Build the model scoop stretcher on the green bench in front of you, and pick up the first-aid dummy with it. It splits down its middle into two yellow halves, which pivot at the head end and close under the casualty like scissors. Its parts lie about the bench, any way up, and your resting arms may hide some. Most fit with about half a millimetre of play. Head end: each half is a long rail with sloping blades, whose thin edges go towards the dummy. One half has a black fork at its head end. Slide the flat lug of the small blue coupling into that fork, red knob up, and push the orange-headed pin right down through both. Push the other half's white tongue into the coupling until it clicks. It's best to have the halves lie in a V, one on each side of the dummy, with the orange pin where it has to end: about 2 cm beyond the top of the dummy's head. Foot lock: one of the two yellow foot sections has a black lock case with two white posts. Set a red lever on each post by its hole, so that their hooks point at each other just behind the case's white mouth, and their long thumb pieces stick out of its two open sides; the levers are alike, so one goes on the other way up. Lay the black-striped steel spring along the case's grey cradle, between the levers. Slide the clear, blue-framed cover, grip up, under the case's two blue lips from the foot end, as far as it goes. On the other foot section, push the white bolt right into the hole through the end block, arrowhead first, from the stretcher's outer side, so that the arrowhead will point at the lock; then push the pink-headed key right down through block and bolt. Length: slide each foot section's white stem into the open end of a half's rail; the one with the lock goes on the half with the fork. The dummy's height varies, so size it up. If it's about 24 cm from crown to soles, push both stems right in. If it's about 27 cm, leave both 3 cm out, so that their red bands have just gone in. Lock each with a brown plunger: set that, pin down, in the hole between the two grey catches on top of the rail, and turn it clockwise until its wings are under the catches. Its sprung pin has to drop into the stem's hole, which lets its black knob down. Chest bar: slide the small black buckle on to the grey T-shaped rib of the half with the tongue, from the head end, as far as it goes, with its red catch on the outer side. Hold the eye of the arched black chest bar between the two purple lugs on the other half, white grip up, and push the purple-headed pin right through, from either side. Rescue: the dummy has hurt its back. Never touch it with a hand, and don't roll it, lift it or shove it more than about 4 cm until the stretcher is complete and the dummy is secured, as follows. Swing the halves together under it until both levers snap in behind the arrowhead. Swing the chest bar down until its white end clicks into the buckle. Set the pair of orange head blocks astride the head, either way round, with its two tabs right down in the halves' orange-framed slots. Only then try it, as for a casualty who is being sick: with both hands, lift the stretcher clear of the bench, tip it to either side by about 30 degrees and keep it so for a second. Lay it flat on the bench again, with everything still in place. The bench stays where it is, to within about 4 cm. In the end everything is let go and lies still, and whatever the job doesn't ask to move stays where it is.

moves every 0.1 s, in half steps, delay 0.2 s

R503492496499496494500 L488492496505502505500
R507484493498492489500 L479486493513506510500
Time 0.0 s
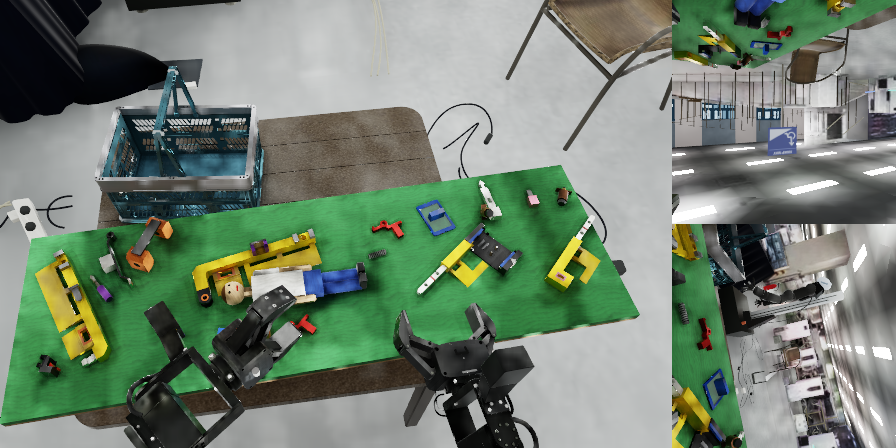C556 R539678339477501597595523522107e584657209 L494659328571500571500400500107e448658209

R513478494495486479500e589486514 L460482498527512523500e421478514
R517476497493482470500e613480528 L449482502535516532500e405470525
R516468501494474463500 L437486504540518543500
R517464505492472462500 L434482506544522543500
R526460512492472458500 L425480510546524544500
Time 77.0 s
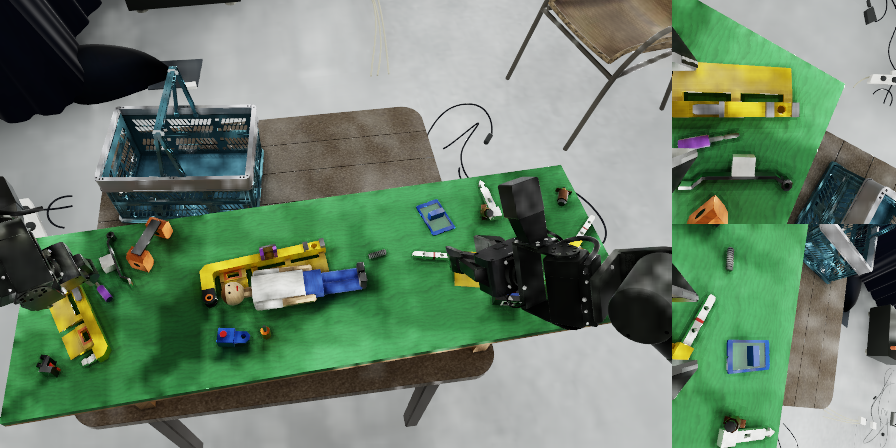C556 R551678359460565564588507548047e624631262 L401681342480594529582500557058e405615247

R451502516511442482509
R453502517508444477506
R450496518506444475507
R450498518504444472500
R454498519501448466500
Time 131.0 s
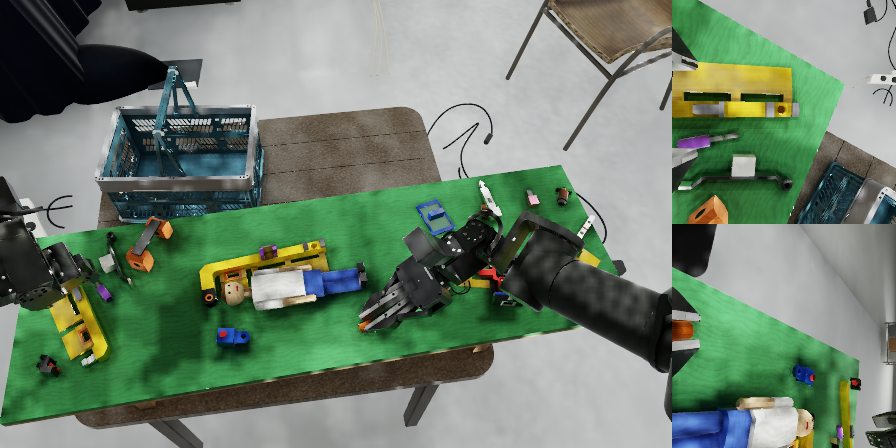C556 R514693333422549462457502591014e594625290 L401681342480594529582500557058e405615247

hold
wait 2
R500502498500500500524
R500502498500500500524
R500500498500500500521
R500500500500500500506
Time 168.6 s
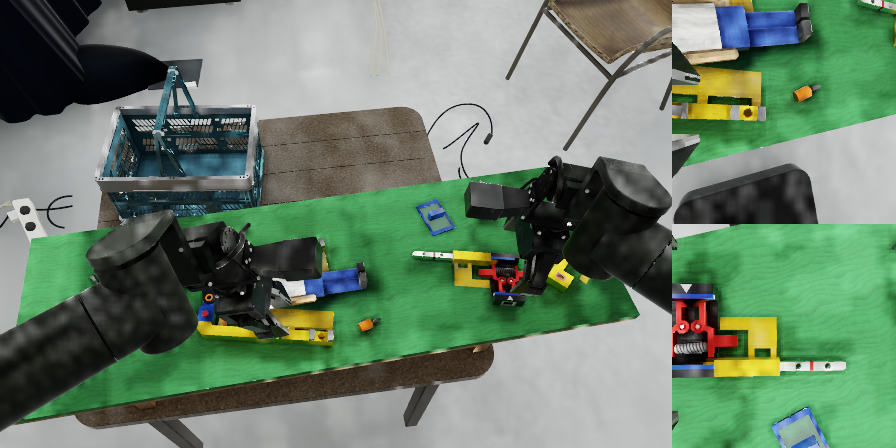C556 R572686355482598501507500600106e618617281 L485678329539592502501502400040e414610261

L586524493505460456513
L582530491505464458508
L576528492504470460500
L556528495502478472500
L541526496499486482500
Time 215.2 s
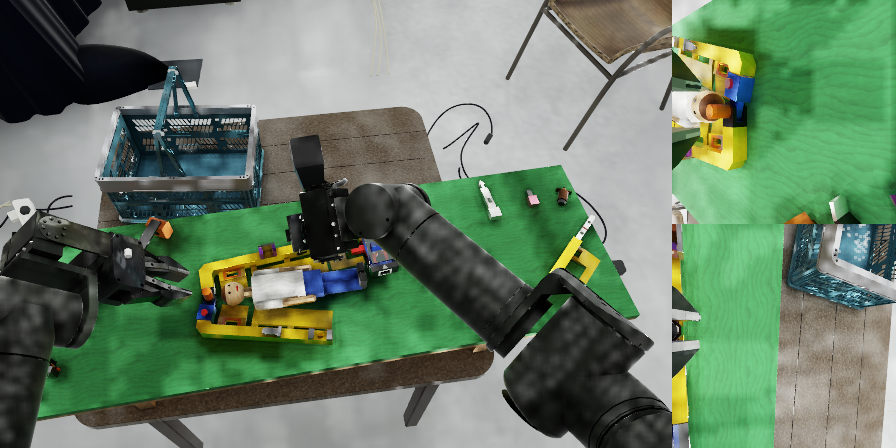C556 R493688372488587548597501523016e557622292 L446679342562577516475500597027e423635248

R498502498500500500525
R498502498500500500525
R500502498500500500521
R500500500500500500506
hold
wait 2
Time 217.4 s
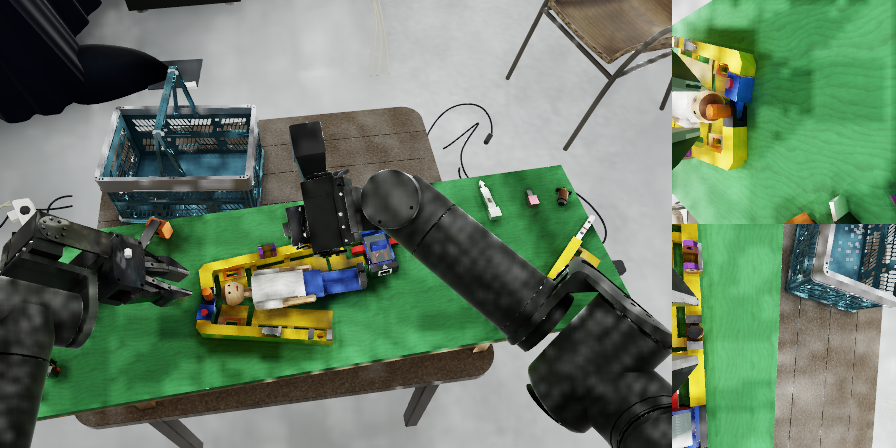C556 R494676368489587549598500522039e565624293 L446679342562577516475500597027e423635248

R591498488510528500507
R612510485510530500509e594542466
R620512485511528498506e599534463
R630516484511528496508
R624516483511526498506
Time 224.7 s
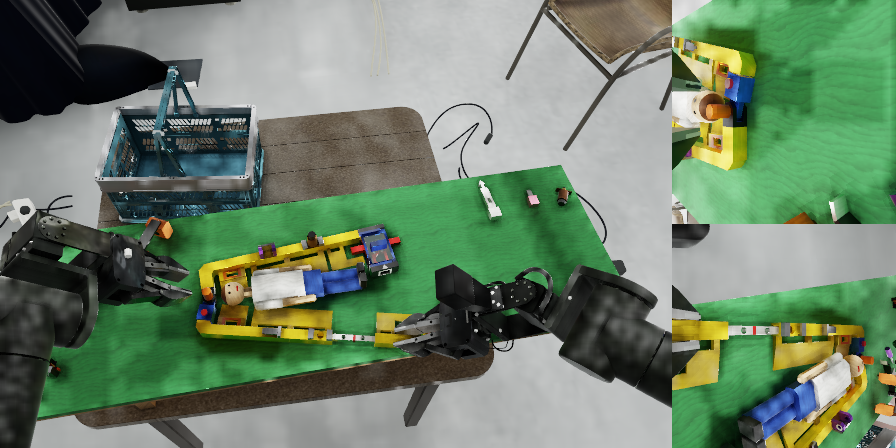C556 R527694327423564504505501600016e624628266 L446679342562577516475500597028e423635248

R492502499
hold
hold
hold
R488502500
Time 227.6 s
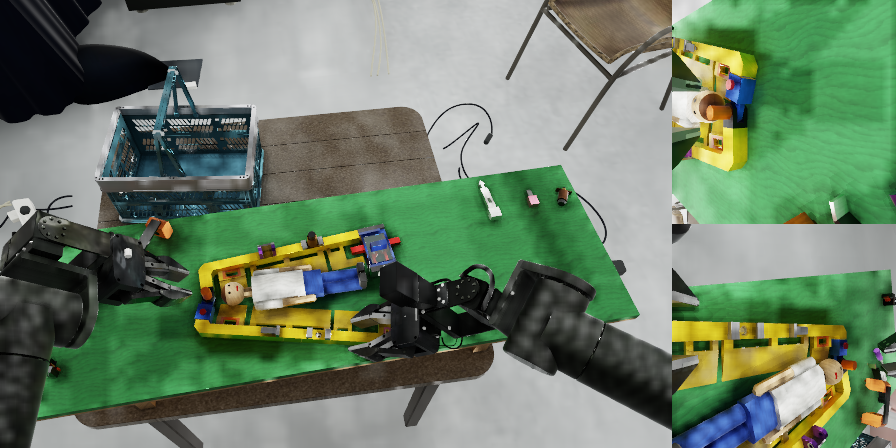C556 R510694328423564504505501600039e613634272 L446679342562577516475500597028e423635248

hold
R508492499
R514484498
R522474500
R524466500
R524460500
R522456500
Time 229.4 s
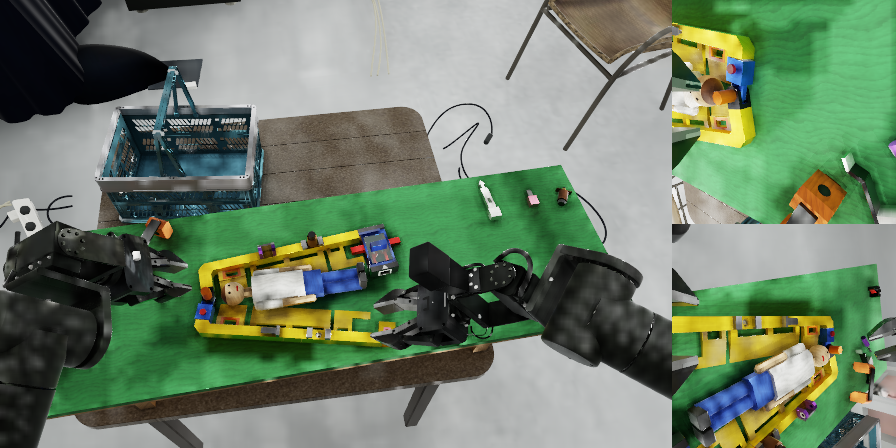C556 R518682330423563509511500599040e621628270 L446675344542584534475475593028e419638240

R529498521500520500500 L527504484544512543505
R531496523502520502500 L529504484544514541507
R531498521502520502500 L533506483542516541505
R536500526502522502505 L533506483542520539507
R540502531500524502505 L535508485542524539505
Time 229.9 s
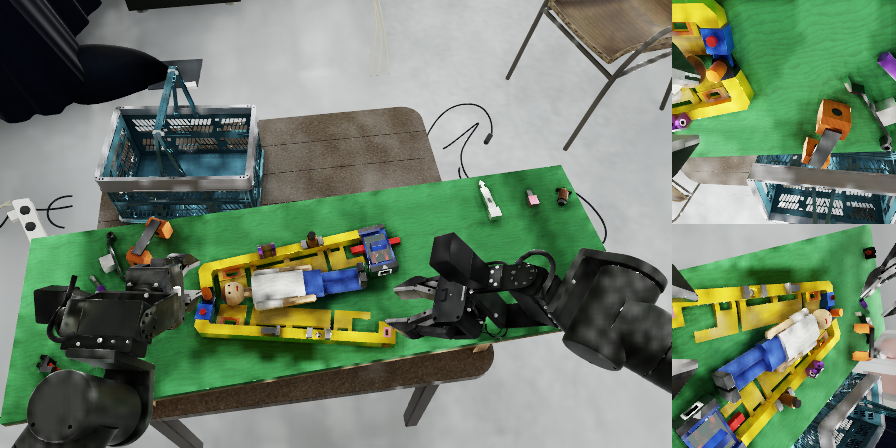C556 R525681335425562522527499596045e625627266 L451673343512573567501432574039e414640227

R543502533500524502506 L533510485540526539506
R545502536502524500500 L535510483541528537500
R545504536502524500505 L533510485541532537506
R543504533502524502500 L533514485537534536505
R545504534500524502505 L532512487537536536507e495498483
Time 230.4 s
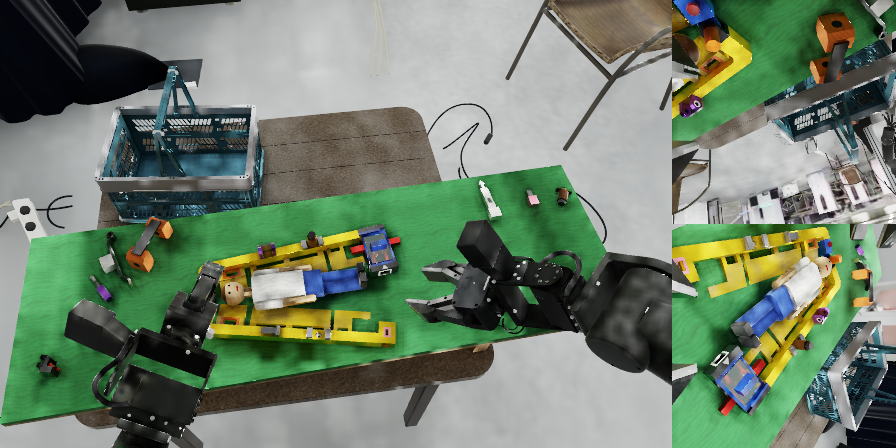C556 R535681344430560538546498589052e628626263 L459671341509542590541416535048e412639218

R545504536500524502500 L532508487537538536505e496498487
R545504538502522502500 L530512487533538536507
R545504536502522502500 L530510489531540535505
R545506534500524500505 L534508491529544535507
R543504535500524500505 L532504493529544537500
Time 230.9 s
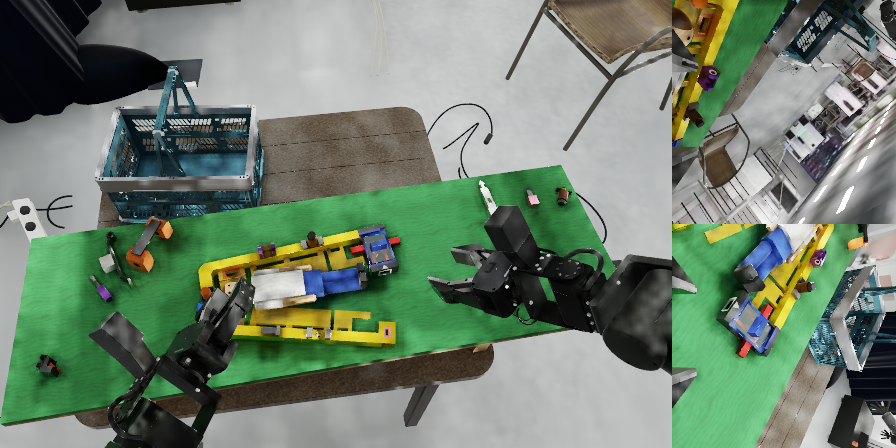C556 R545681353438558552563498577057e629627260 L468671338532516593571430487057e410638216

R541504535502522502500 L532504493525546536500
R541506535502522502500e492516489 L533504493523546536500
R543506533500524502500e491518491 L531502495520546538500
R541506535502524502500 L533502495518548539500
R543506535502524502500 L533500497516548541500
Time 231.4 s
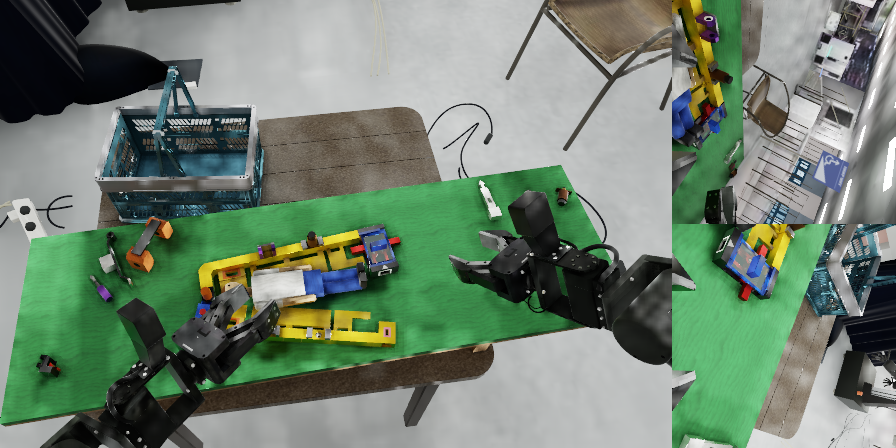C556 R556682362449557564578498563062e629628259 L478673335565512575573462443062e407634222

R541506533500524502500 L533500497513548543500
R541504535502524502500 L535498495511548544500
R539504535502524502500 L537498498509546544500
R534506530501522504500 L541496496505544545500
R528506527502520502500 L543496497501544547500
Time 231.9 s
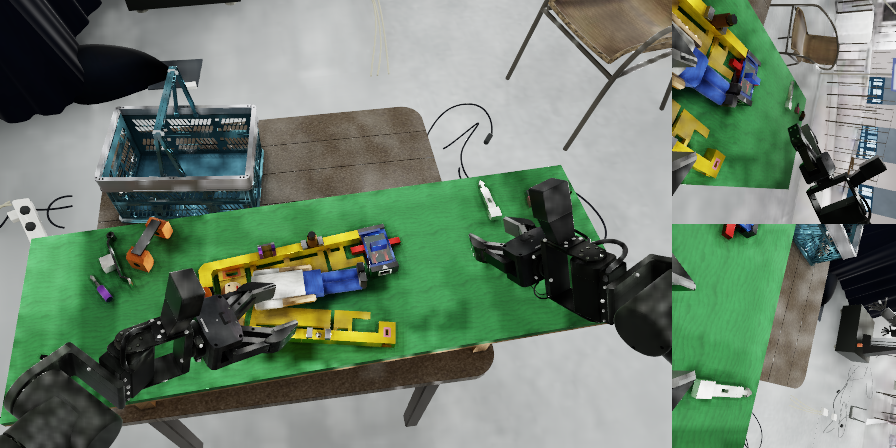C556 R566682371463555575589499545062e626632258 L487676331583534543548494412062e406627235

R526506526500520502500 L543494497500542549500
R524504526500520502500 L543496497498538552500e534468578
R522500526502518502500 L545498495495536554500
R519502521502516502500 L547498495493532554500
R514502516502512502500 L541504494493524554500
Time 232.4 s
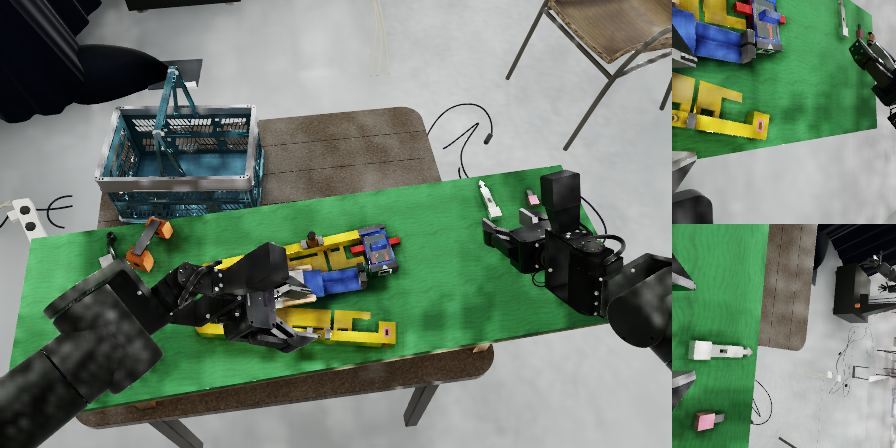C556 R573684377476554581596500529062e622635259 L495678329569571512513505401062e411619252

R508504513500508502500 L537504496494520550500
R508504513500508502500 L531508497497514534500
R508502513500508500500 L522514501499506522500
R505502509 L508512499498502512500
R501500504 L506504499
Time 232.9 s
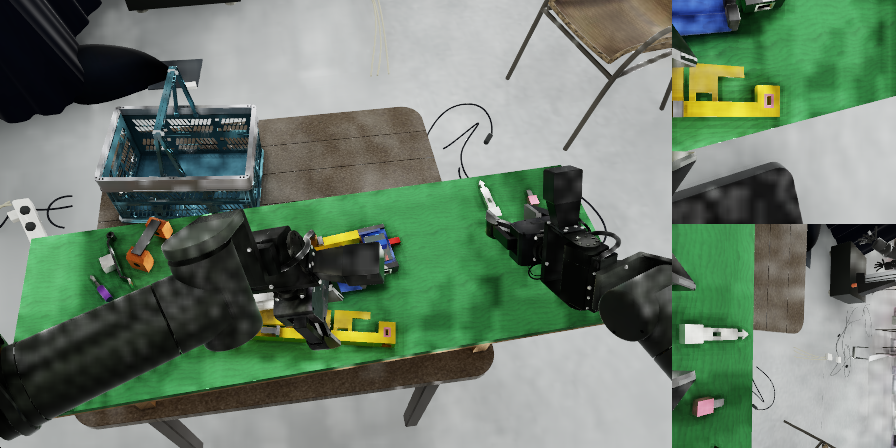C556 R576685381483554583598501520062e619637260 L503681327537593498495500400062e425611270

hold
hold
hold
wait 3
L504520501500500500478
L506540501500500500478
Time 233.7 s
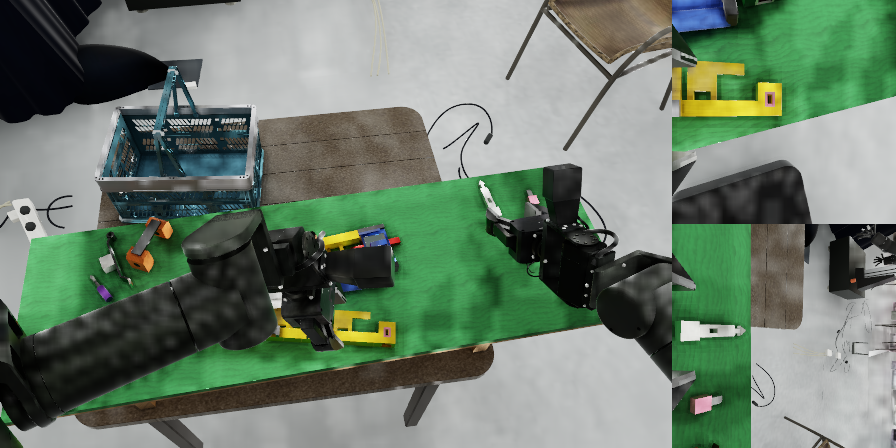C556 R576685382484554583598501519062e619637261 L504682327534594497494499400062e428610271

L509552495500500500484
L513552494
L513540494
L511530496
L506516499498500500460
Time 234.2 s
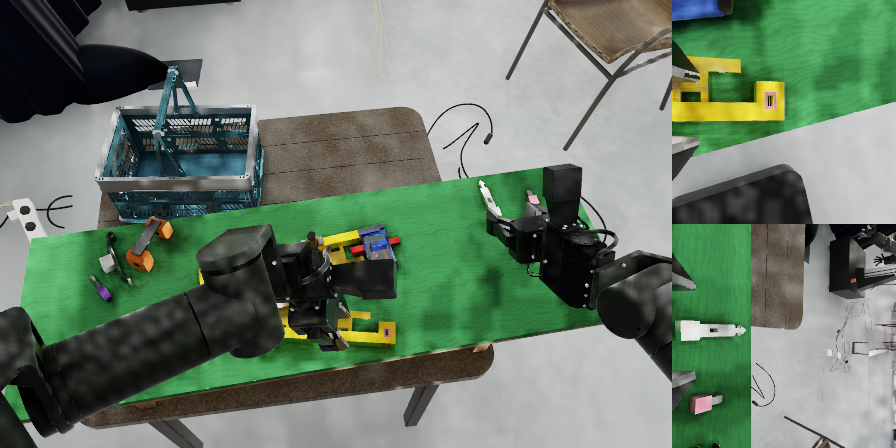C556 R576685382484554583598501519062e619637261 L506691328534594498494500400041e431614271

L502506498498500500460
L500502498500500500472
L500502498500500500485
L500500498500500500485
L500500498500498500485
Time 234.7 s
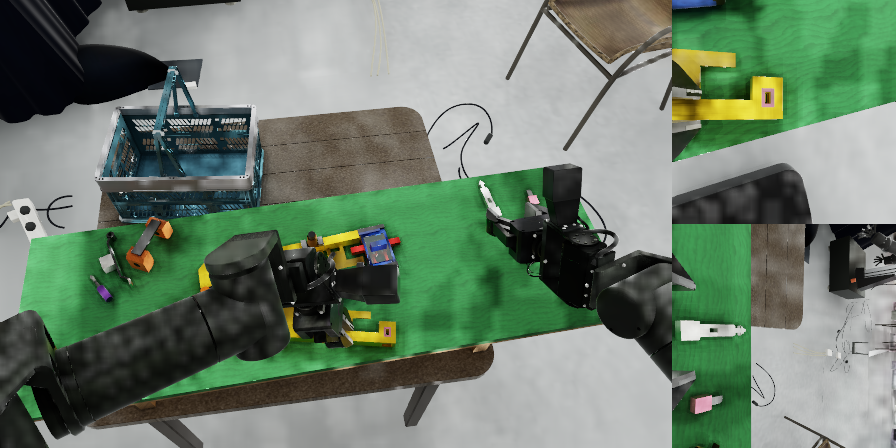C556 R576685382484554583598501519062e619637261 L507693327534594497494499400016e433616271

hold
hold
hold
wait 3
R498518510500500500482
R497534522500500500482
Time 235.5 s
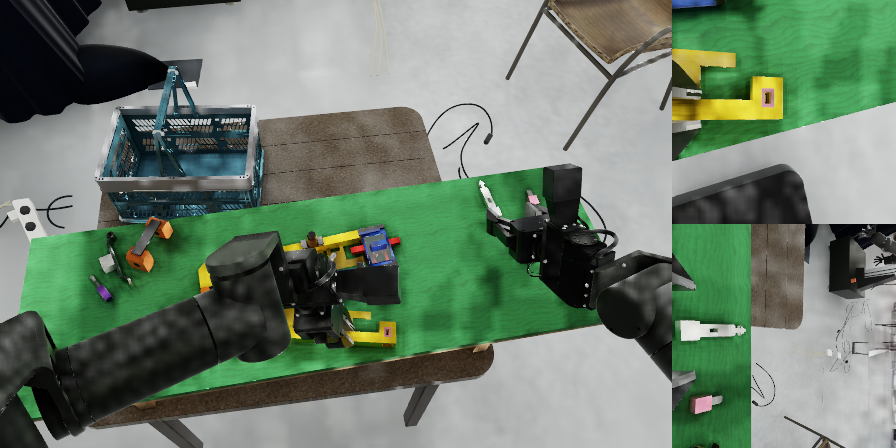C556 R576685382484554583598501519062e618637261 L507693327534594498495500400016e432616271

R491538529500500502487
R491532533
R493522529
R495514521
R496504512500500500460
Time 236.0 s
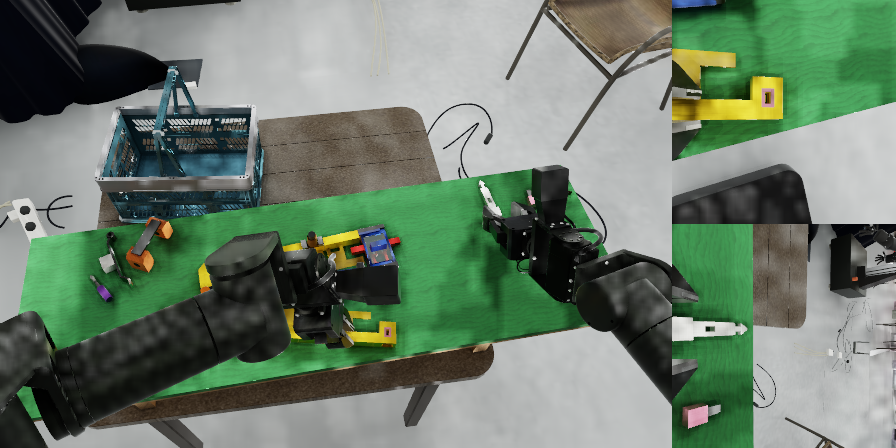C556 R575692388484554583598501518045e612639265 L507693327534594498495500400016e432616271

R497502504500500500460
R498500502500500500468
R500500500500500500481
R500500500500498500481
R500500500500498500481
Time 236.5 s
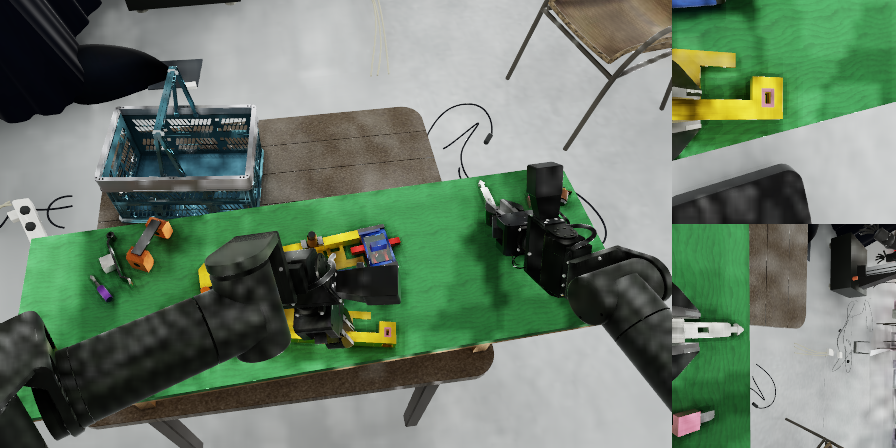C556 R575693390484554583598501518020e610639267 L507693327534594498495500400016e432616271

hold
hold
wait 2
R492486487500502500490
R484470473500504500490
R461470439502506500490
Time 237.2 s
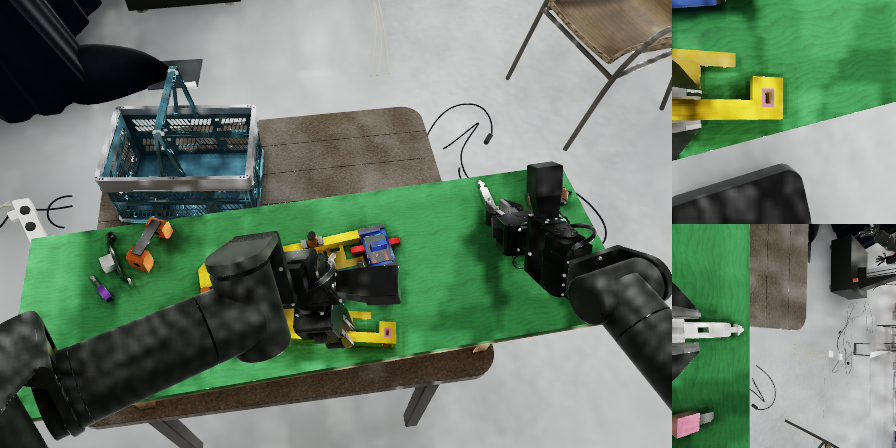C556 R575693390484554583598501518020e611640266 L507693327534594498495500400016e432616271

R447478411502508500490
R429496385500506502490
R428498381500506502490
R423502376500506502490
R421502376502506502490
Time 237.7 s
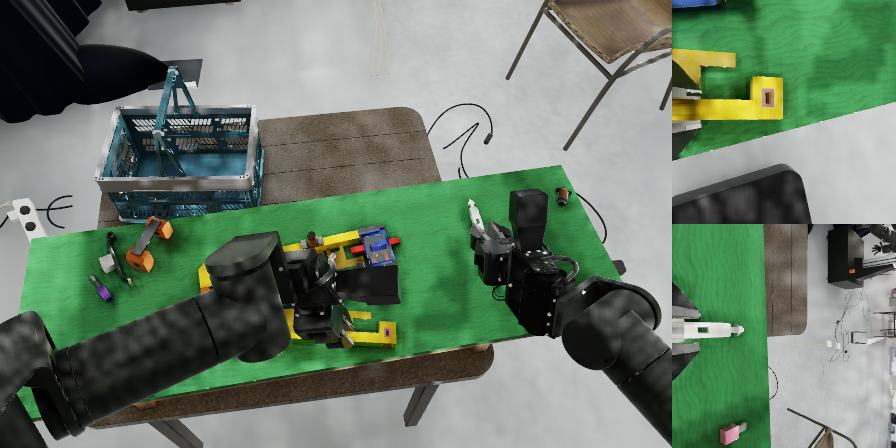C556 R564688371491553585599499511020e614643255 L507693327534594498495500400016e432616271

R421506376500506502490
R421508374500506502490
R421508376500506502490
R419510374498504502490
R419510376500506502490e453524424
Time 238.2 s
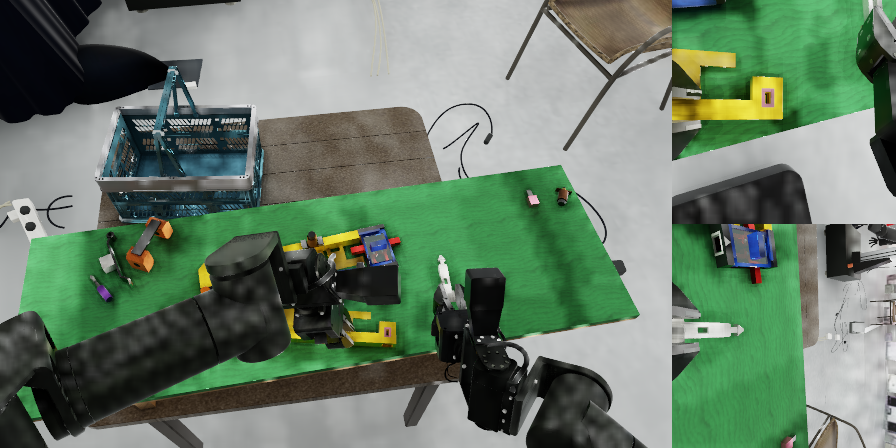C556 R546688342497551586600499504020e611650238 L507693327534594498495500400016e432616271

R419510376499506504490e448522423
R425514385497506504490
R435512400498508502490
R452516434498506502490
R464522460498504502490
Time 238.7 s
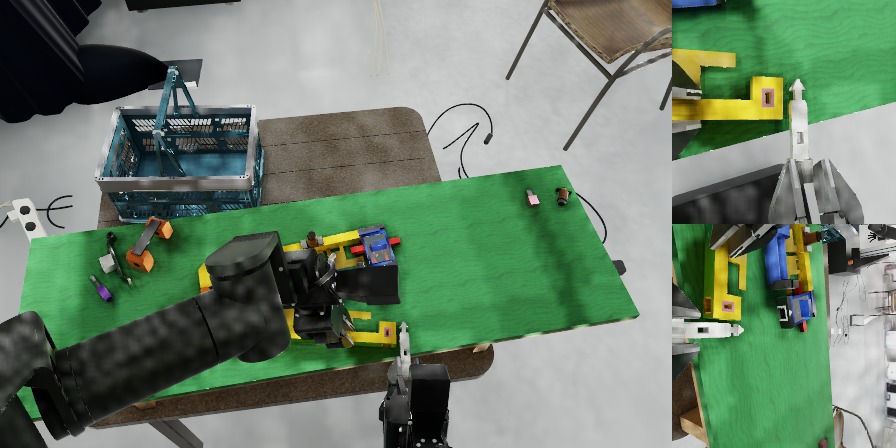C556 R528689313503549587600499497020e600655222 L507693327534594498495500400016e432616271

R484518483
R490514486
R499504496
hold
hold
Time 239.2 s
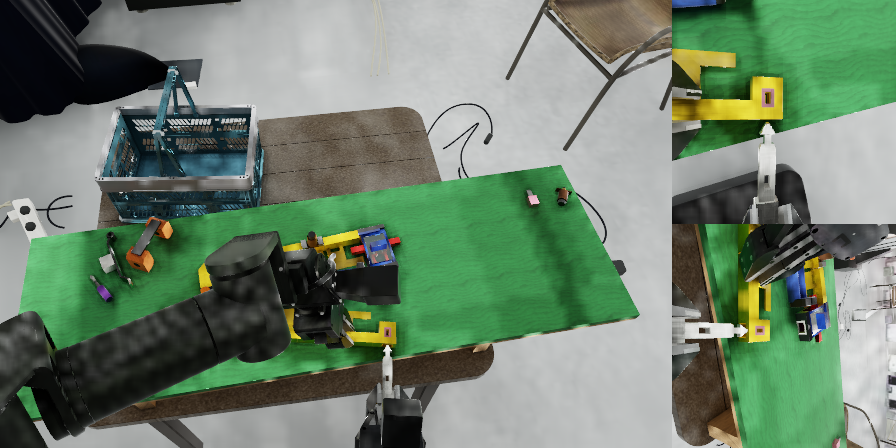C556 R522692307505550587600499495020e595656218 L507693327534594498495500400016e432616271

R500502498494500501490
R501506496489500502490
R502500500493502503490
hold
hold
hold
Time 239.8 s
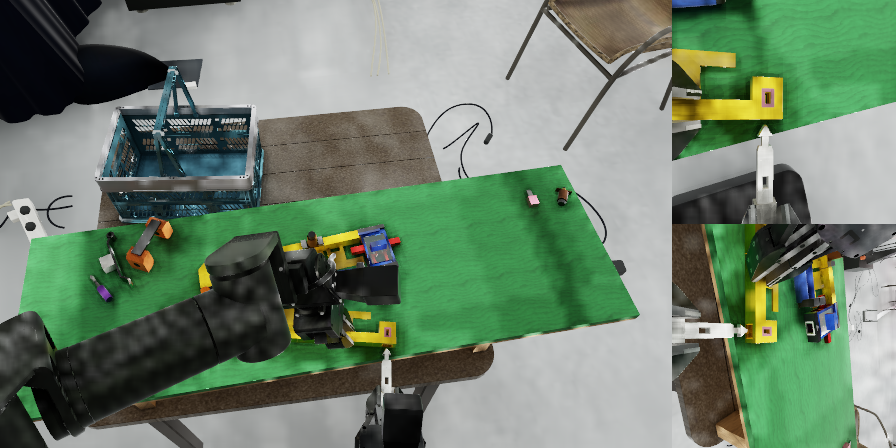C556 R522693306504554584600500495020e595657218 L507693327534594498495500400016e432616271

hold
R502498500
R502498502
R501500506
R501500508
R500500512
R500500512
R501500516
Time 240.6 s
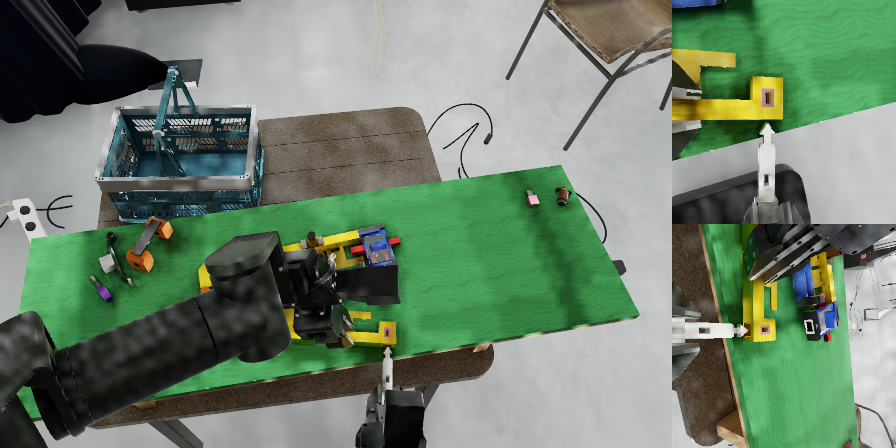C556 R523693307505554584600500494020e594657218 L507693327534594498495500400016e432616271

R501500520e504502523
R500498522e504502525
R501498520
R501498518
R502498514
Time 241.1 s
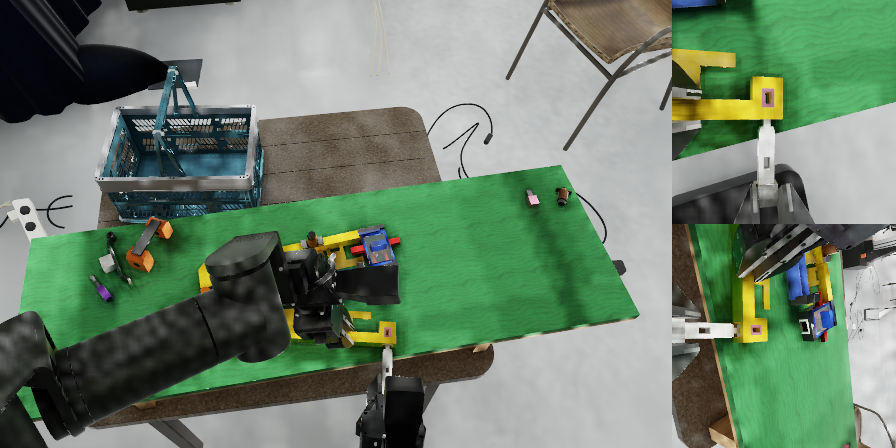C556 R523693310505555584600500494020e594657222 L507693327534594498495500400016e432616271

R502498514
R501500516
R500500514
R501498508
R501498504
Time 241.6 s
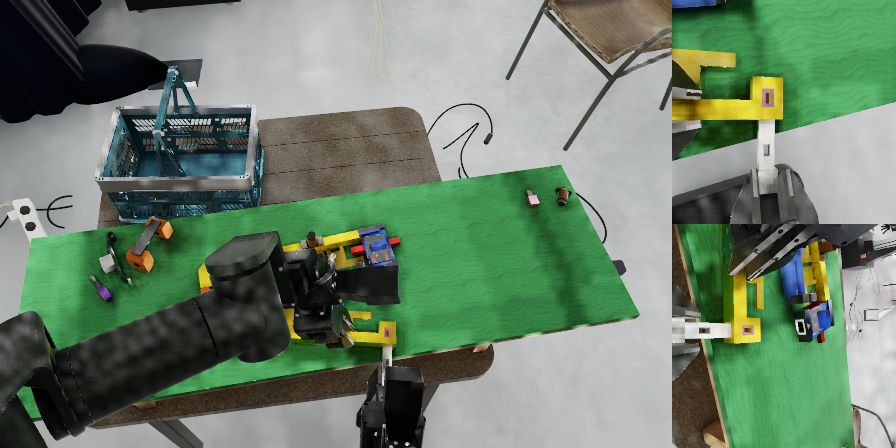C556 R523693313504555584600500495020e594657224 L507693327534594498495500400016e432616271

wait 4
R502498514
R502498525
R501498531
R501498531
R501498520
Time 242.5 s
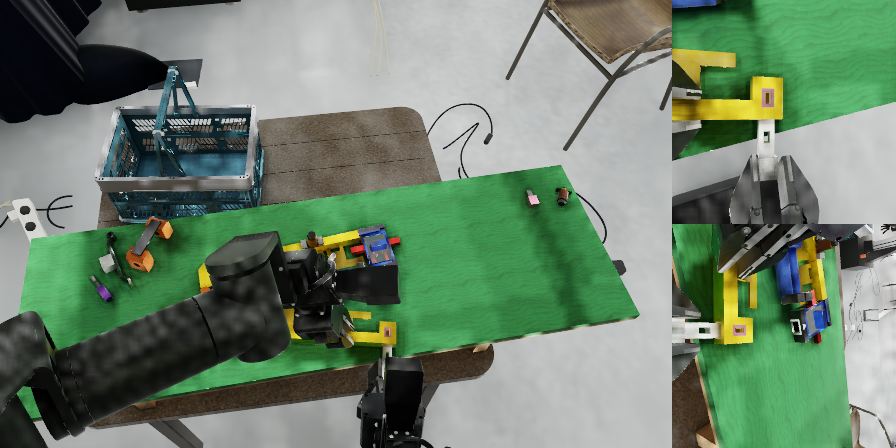C556 R523693317504555584600500495020e594658226 L507693327534594498495500400016e432616271

R501498516e507498521
R501498516e508498524
R501498518
R500498514
R500498514502500500490
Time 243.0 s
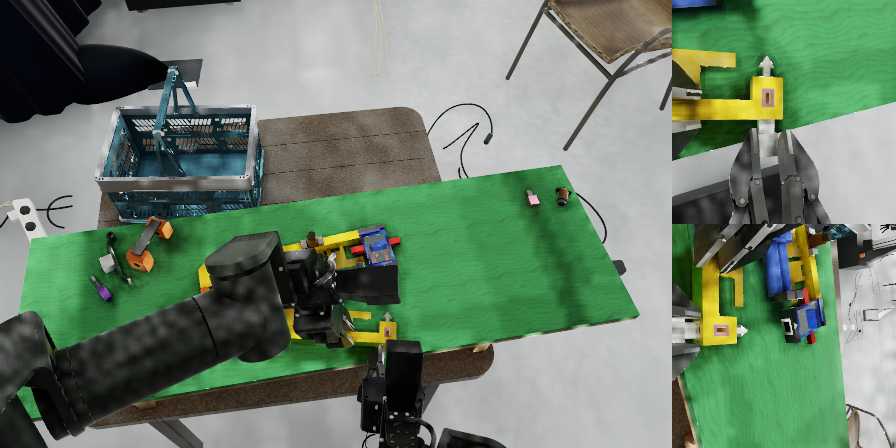C556 R523693321504555584600500495020e593658230 L507693327534594498495500400016e432616271

R501498516
R501498516
R502498512
R501498506e506498511
R501498504e507498509
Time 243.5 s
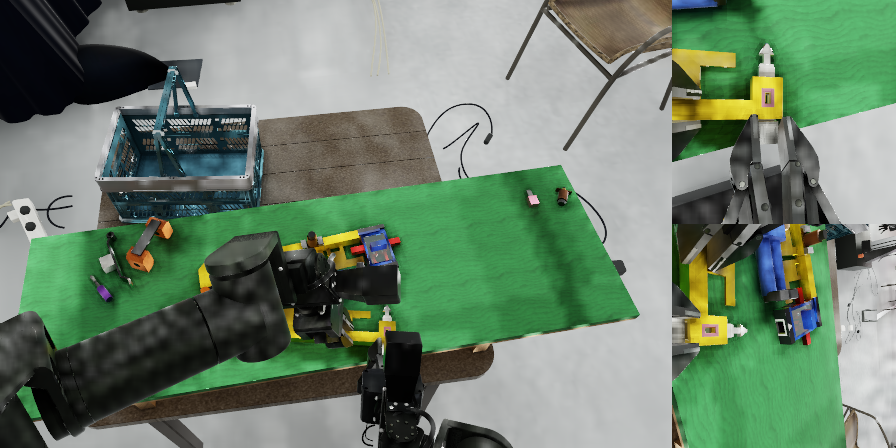C556 R523693324504554584600500495020e593658232 L507693327534594498495500400016e432616271

hold
hold
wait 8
R502498502502500500515 L500500498500502498525
R502498502502500500515 L500500500500502498525
R500498500500500498513 L500502500500500500521
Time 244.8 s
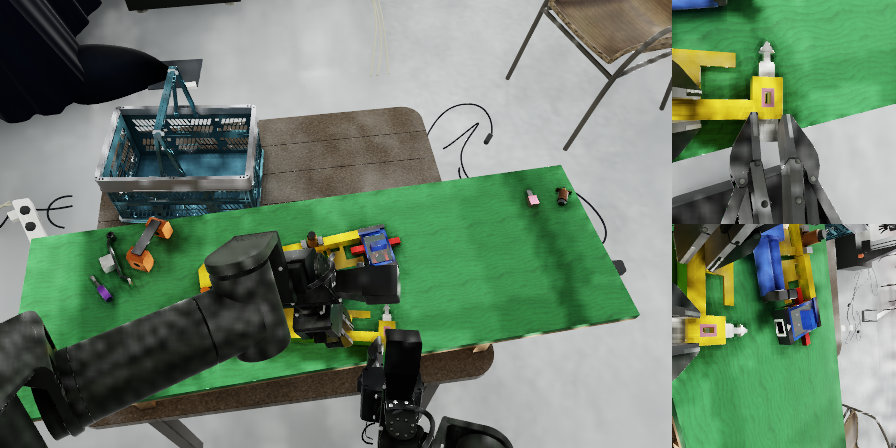C556 R523693325504554584600500495020e594657234 L507693327534594498495500400017e432616271

R499502496 L497500508502498502506
R499502496 L497500508
R497504495 L499500508
R497504495 L499498508
R496496487 L494488509
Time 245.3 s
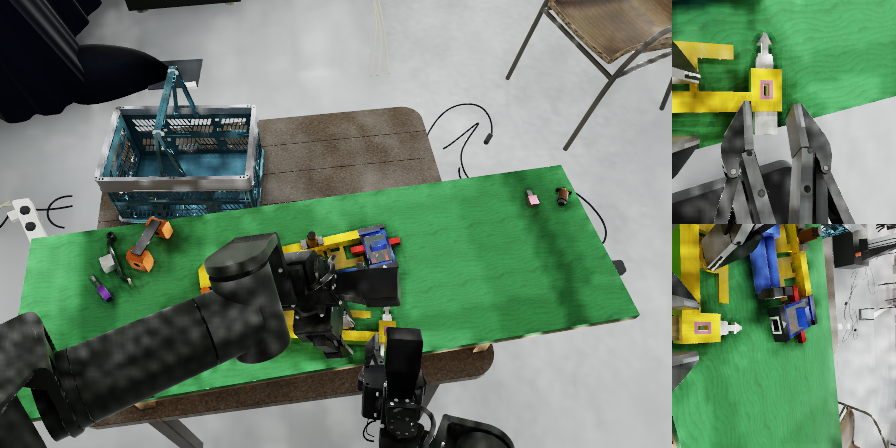C556 R524692326505553584600500494033e594657234 L507694326534594496494498400039e432616271

R497490481 L492478509
R494480473 L489462508
R495476465 L486452510
R494470465 L486446510
R495470469 L488446510
R495484479 L492466511
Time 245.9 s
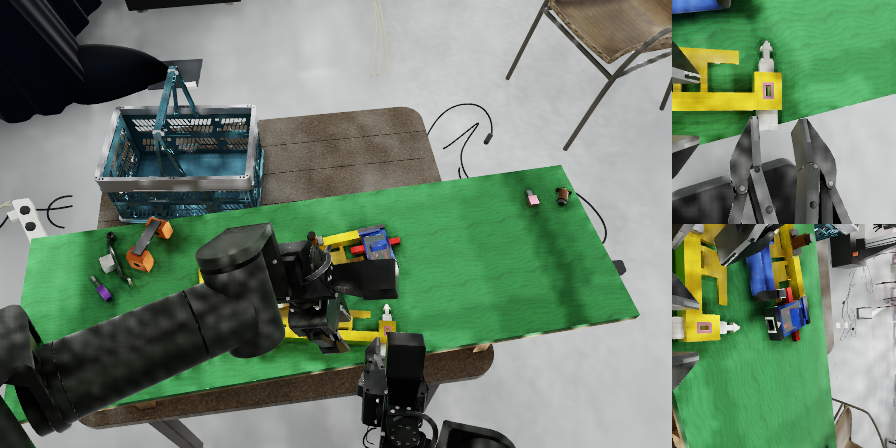C556 R524687322505553585600500494033e595657233 L506687326534594496494498400039e430613271

R496498487 L496484512
R497506491 L497496506
R497504491 L497498506
R497504491 L497498506
R497506491 L497498506
R497506491 L497498508
R497506491 L497498508
R497506493 L497496506
R497506493 L497496506
R497506491 L497498506
R497506491 L497498508
R497506493 L497498508
R512498502500496500500 L481488505
R527488510502496500500 L465476503
R553488535504496501509 L431476501502498498507
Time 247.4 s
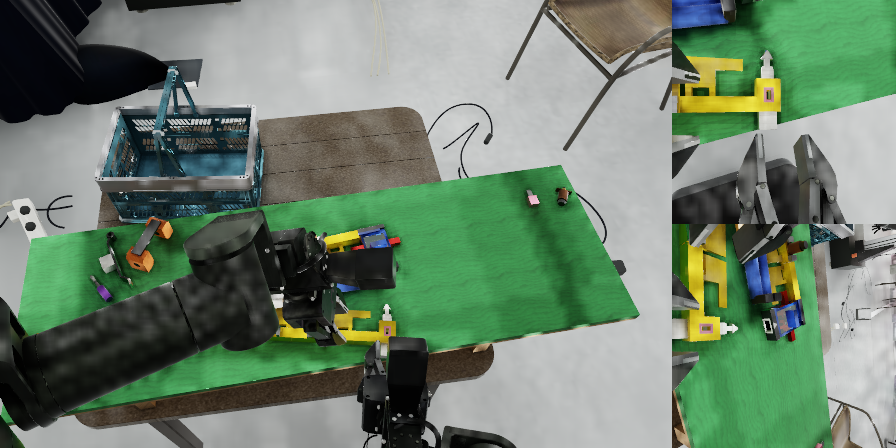C556 R524683319504553585600500495033e596657232 L504682326534594496494498400039e427610271

R565496551506494501509 L407482499504498499507
R585502566506494499512e560474507 L381492495503498507509
R588506571506494499507e556472507 L374494492502498512506
R595510578506496499510 L368498491503498519509
R595510580504496499507 L365498493504498525506
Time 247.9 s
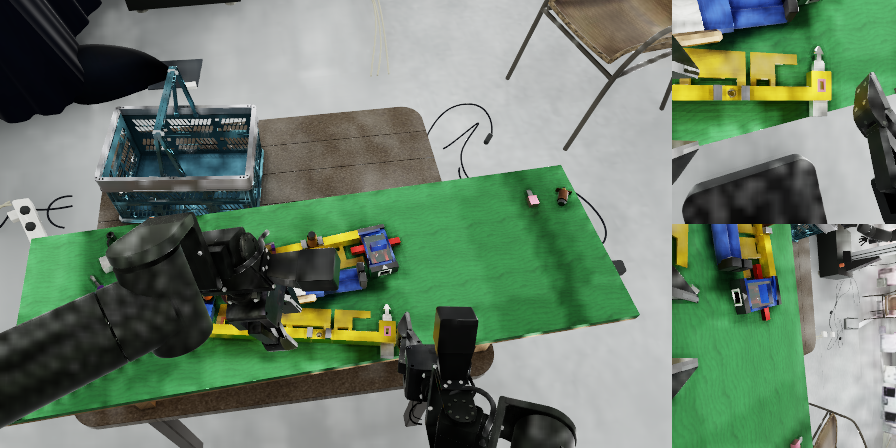C556 R538681332499548588600501501045e608652235 L484678324532595496494498400048e414606263

R597510580504496499511 L368498491503498529508
R596508582506496499507 L370498491505498531506
R594512582504496499508 L370500489505500533506
R594512584504496499500 L370500489503500535500
R594510584506496499500 L370500489504498537500
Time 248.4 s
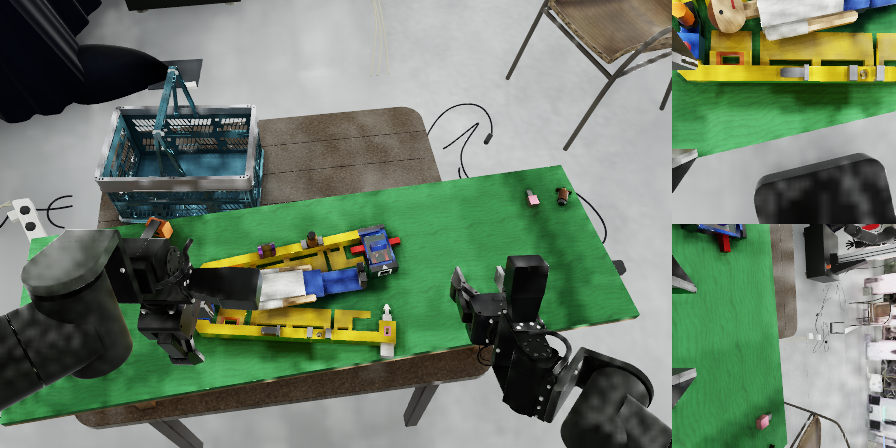C556 R561682353494543590600502506058e620644240 L452679320509600498494499400059e403598254

R594510584506496499500 L370500489504498539500
R592512582506496499500 L370502487504500541500
R590510583506496499500 L372502488505500543500
R577512573504496499500 L386504490503498543500
R566510567504496501500 L402506490504498541500
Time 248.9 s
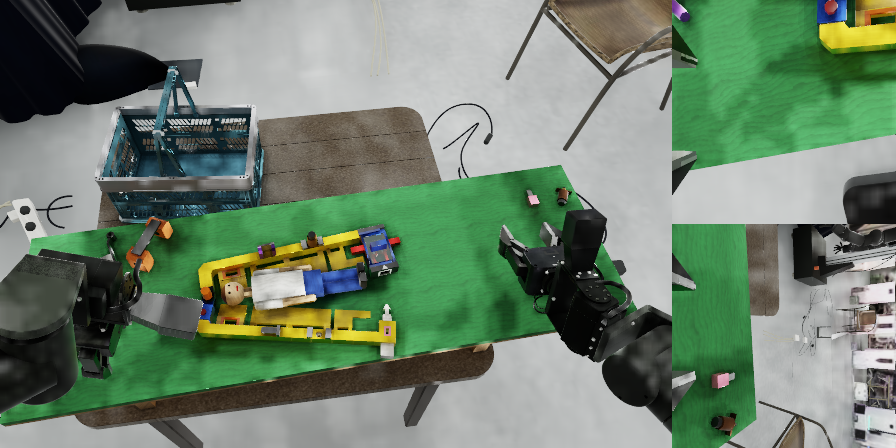C556 R583684374489538592599501512062e622640248 L419680317475597501494499400061e398594248

R540512551504498501500e475506532 L434510498503500529500
R524514538e473508528 L458514497501500516500
R505512517 L479506503501500508500
R501506504 L493502503
R494508497 L499498506
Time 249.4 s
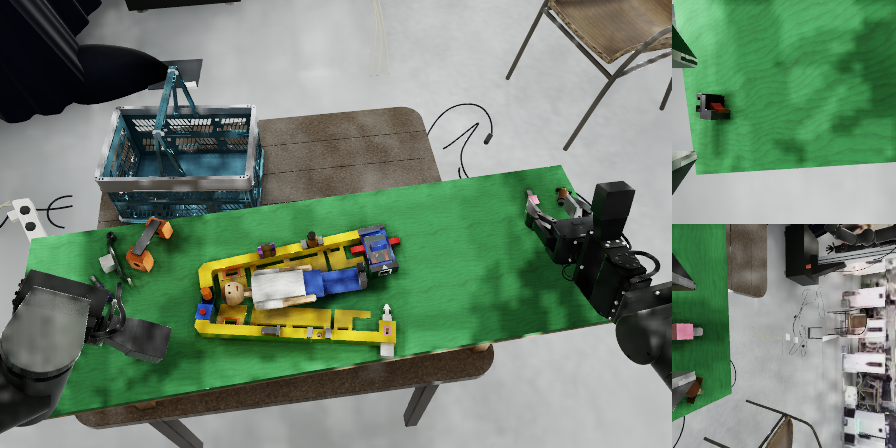C556 R595685388487534593599501514062e618640256 L401682314451587501496499400061e398593248

R497508495 L497498506
R495508495 L497498506
R495508495 L499498506
R497508495 L499498504
R497508495 L499498504
R495508495 L499498504
R495508495 L499498504
R495508495 L499498504
R497508495
R497508495
R497508495
R491526503498498500478
R488542510498498500478
R487544520498498502484
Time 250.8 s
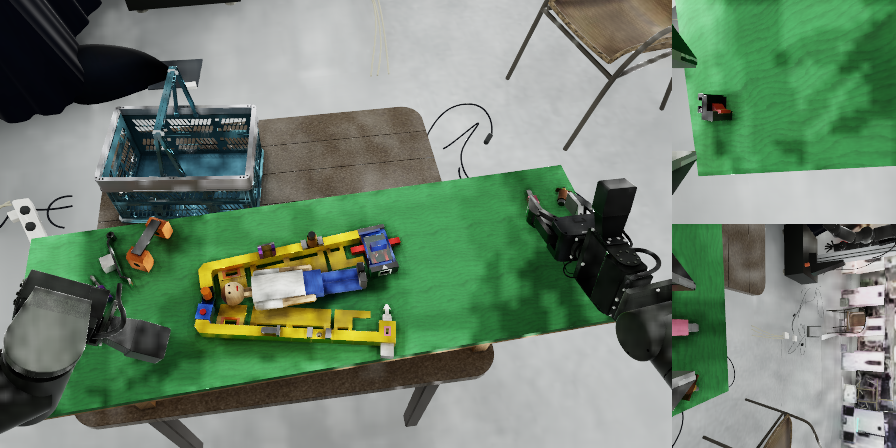C556 R596686389487534593599500514059e617640258 L401682315450587501496499400061e398594248

R490534527
R494522527
R495514521
R496506512500500500460
R495504503500500500460
